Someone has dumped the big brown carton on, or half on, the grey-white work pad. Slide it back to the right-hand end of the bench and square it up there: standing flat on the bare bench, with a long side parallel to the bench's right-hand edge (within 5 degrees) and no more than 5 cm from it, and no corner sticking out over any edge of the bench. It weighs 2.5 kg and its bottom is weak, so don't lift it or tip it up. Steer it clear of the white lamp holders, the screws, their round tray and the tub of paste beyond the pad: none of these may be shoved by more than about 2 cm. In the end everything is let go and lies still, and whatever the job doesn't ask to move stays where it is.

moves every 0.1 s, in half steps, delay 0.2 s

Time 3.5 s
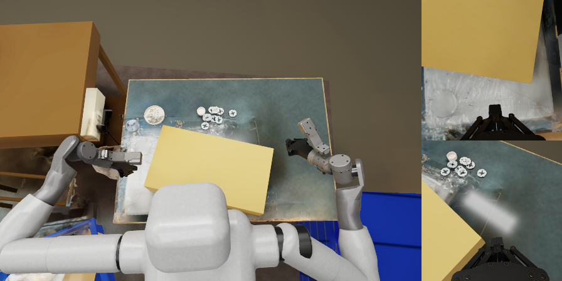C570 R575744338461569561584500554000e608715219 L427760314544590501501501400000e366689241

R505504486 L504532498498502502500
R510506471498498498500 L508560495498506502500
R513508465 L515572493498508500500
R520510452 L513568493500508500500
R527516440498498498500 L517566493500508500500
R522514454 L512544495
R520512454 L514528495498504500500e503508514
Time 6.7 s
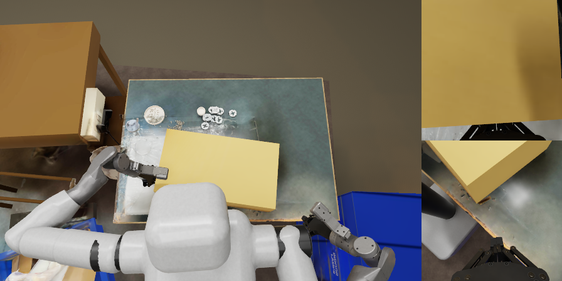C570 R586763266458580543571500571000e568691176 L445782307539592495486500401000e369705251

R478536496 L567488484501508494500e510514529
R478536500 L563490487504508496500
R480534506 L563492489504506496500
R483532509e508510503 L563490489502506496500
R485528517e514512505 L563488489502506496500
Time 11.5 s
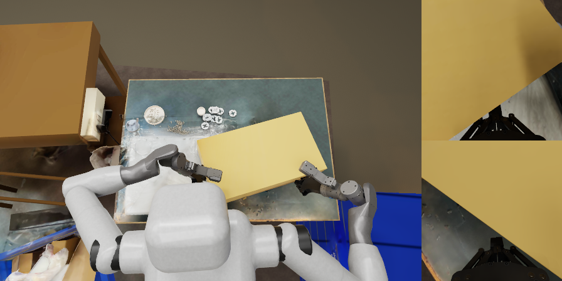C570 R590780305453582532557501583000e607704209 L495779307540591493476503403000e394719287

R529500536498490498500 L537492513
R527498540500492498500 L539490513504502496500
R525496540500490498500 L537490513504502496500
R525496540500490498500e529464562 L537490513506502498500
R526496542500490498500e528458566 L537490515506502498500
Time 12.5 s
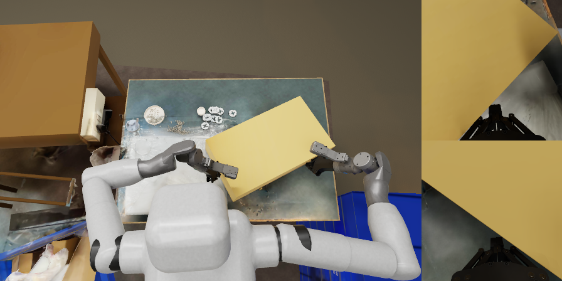C570 R604779323450584522541501591000e621691237 L510777311542591493473505404000e407721295

R512496523502494498500 L521492508
R510496521 L519494508
R508496521502496498500 L519494508
R505498518500496500500e496468545 L517494509504502498500e509490511
R503500512 L513494507e507488509
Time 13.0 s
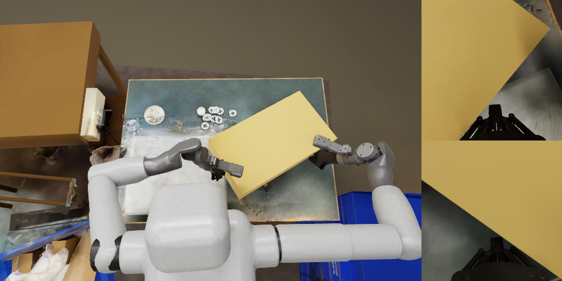C570 R607779329451585520537500593000e622683250 L515777312542591493472506404000e411721297

R505502510500496498500 L513494507
R505500514 L515494507
R505498514500496500500 L517494509
R501500508 L511494507
L506494505
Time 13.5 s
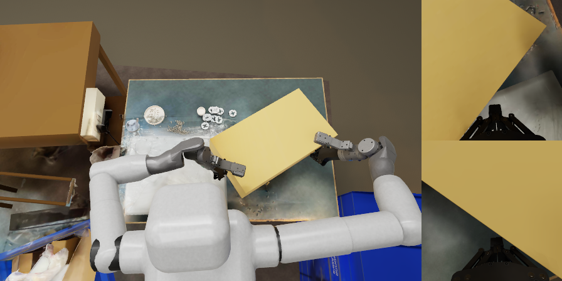C570 R609778332450585518535500594000e621677258 L517777313542590494471507404000e413719298

L506496503
L506496503
L506496503
L506496503
L506496503
L506496503
L479500516502504498500
R498500502 L452506528502504496500
L454506526
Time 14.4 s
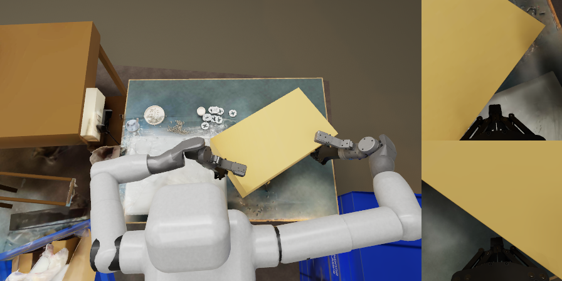C570 R609779333450585517534501594000e621676260 L517776314543590494470507405000e413719298

R500500504 L460508531498502500500
L461510541498506498500
R500500504 L458512548
L462512547500502500500
R498500504 L462512553498504498500
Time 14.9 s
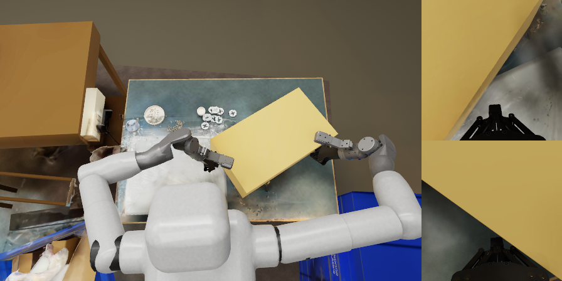C570 R609779333450585517533501594000e621676261 L506779323544589492467508406000e405716296

L464510549
L466510551500502500500e495476508
R498500504 L465510557e499472514
L464512555500502500500
L470512555
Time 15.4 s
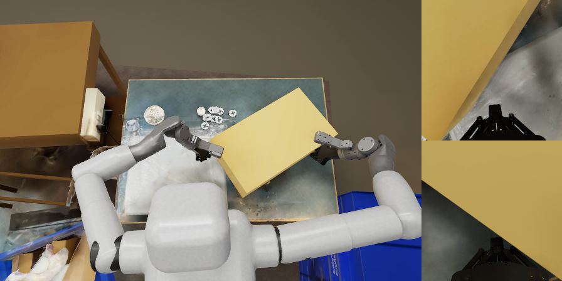C570 R609779333450585517534501594000e621676261 L498781334545589490464508407000e403712297

L475512562498504500500
L481508556
R498498504 L503508556500502498500
R498500504 L525510558e559482535
L524506546500502498500e551478530
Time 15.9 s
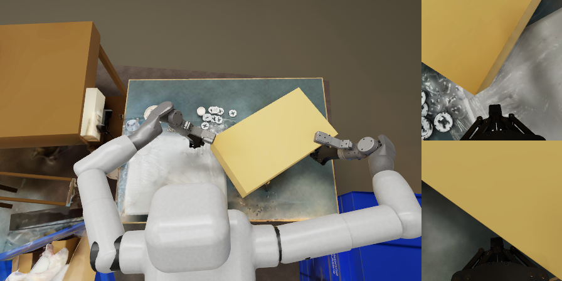C570 R609780333450585517534501594000e621676261 L492784349545588488462507408000e407709301

L533502529500504502500
R500498504 L549502514
R500498504 L552498502500504498500
L534500499
R500498504 L518500497
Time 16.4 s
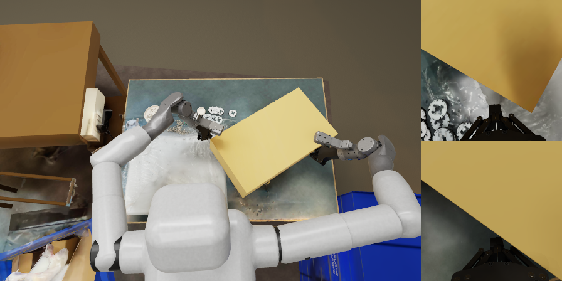C570 R609780333450585517533501594000e621676262 L501785357545588486459507409000e419707307

R500498504 L513500491e504486506
R500498506 L507500489e499482506
R503498508502502500500 L499500492
R505496508 L501498492
R505496508502504498500 L503498492
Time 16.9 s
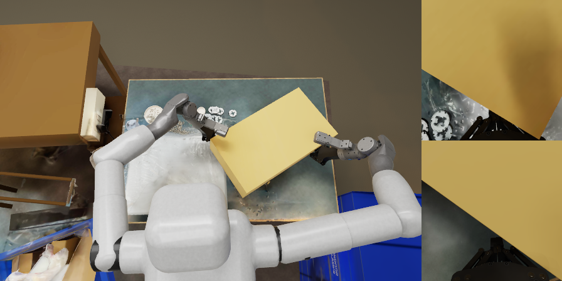C570 R609780333450585517533501594000e620676262 L506785355546588486459507409000e422705308

R509494509502506498500 L505496490498498500500
R509494511 L507494485
R513494511502506498500 L510492479498498500500
R515494513502506498500 L514492473e490486503
R517494515502508498500 L519492464498500500500e492486503
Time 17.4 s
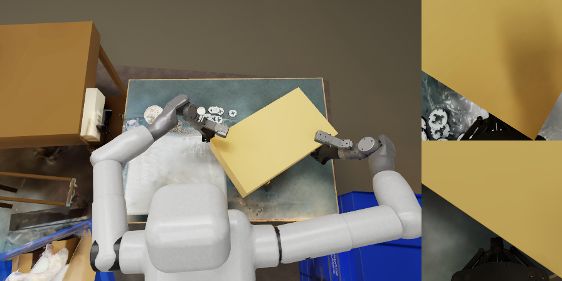C570 R610780334451585518536500593000e621676261 L505785354545589488461507408000e421705308

R519496516502508498500 L521494460498500500500
R524496520504510496500 L524496452496498498500
R526496522504510496500 L528498446494498499500
R528494524504510496500 L533498439494498499500
R530496528504510496500 L537496437494498499500
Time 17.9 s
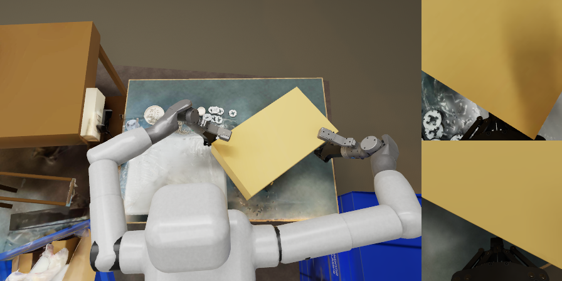C570 R615779337455586522543499590000e620676262 L507784349544589490466507406000e418703308

R528496528504510496500 L539494437494498499500
R526496528505510494500 L541494436494498499500
R524496528506508496500 L541492438494496497500
R525494530506506496500 L543492438496498496500
R523496532506506496500 L545492440496498496500
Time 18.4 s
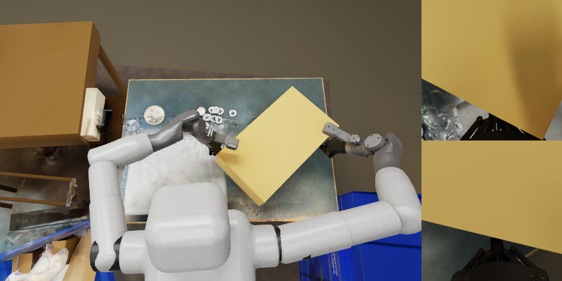C570 R622779342460587529550494586000e620675264 L513784339542590491472504404000e417705307

R500500500500500500500 L500500500500500500500
R500500500500500500500 L500500500500500500500
R498498504 L492500519504490504500
R502500504 L511498487
L504498496
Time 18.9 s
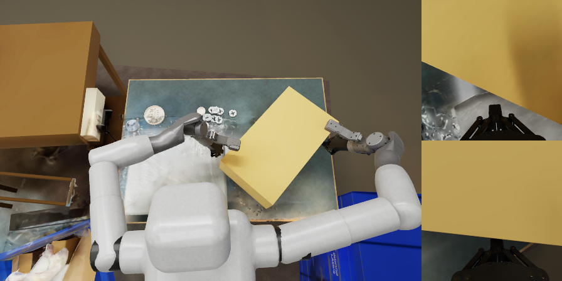C570 R624779346462587532553492585000e619675267 L514784338542591494476504403000e417706307

hold
hold
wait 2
R502502500 L505500494
R504506500 L511500489
R500504502 L513500489
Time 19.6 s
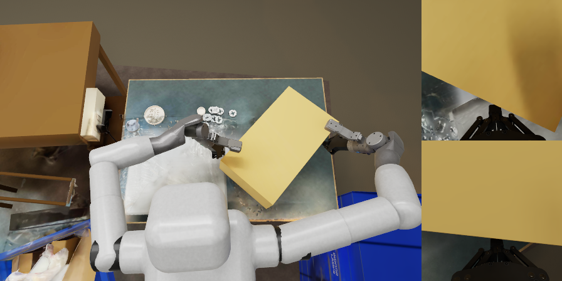C570 R624779346463587532553491585000e619675267 L515784337542591494476504403000e417706306

R496502502 L511500491
R496502504 L509500491
R497500506 L507498491
R499498506 L509496489
R499496508502500500500 L511496487498500500500
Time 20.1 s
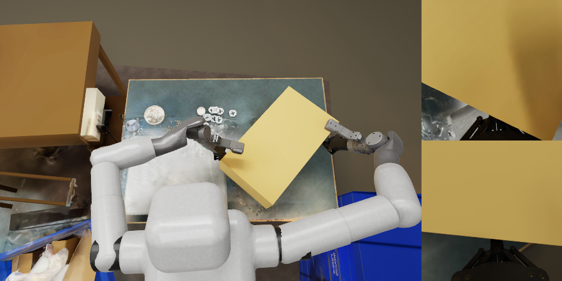C570 R625780347463587532553491584000e619675268 L516784335542591494477505403000e418707306

R501496510 L513494483
R503494510502502500500 L516492479
R505492514504502498500 L522490474498500496500
R505492518 L524490472
R508494519504502498500 L529492465496500496500
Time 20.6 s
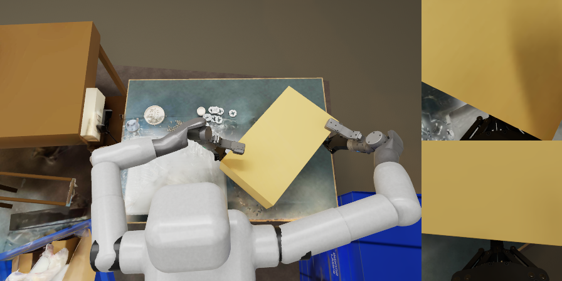C570 R626779347464587533554491584000e618675269 L517783334541591496479505402000e419707306

R508496521504502498500 L531492461
R510496523506502498500 L538492455496502494500
R512496525506500496500 L540492450496500494500
R512496527506500496500 L542492450496500496500
R512496527508500495500 L544490450496500494500
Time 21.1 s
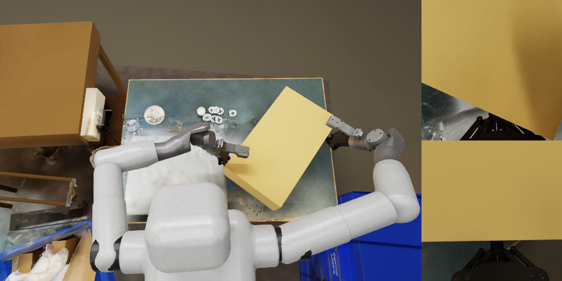C570 R629779352468587536555486582000e618675271 L521782329542591496483504402000e420710306

R510496525508498495500 L539492463498498496500
R510496527506498496500 L543492458496500494500
R510496527506498496500 L546490454496500494500
R508496527508498495500 L544488454496500494500
R506498528507496493500 L546488454495500492500e524508500
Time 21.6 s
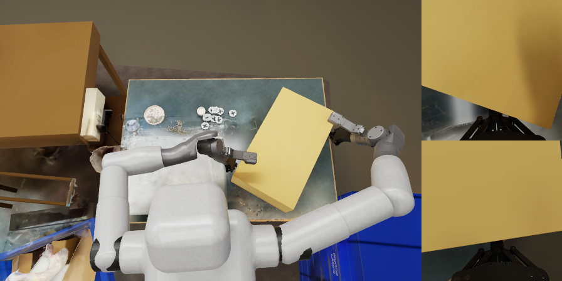C570 R633778358472587541554479581000e616676275 L528782322543590497487503401000e424715305

R506498528507494493500 L547488458495500492500e524506500
R502496528507494493500 L543490462498500494500
R502496528509494493500 L545490462498500494500
R502496530509494493500 L547488460497500492500
R502498528507492491500 L549486462497500492500
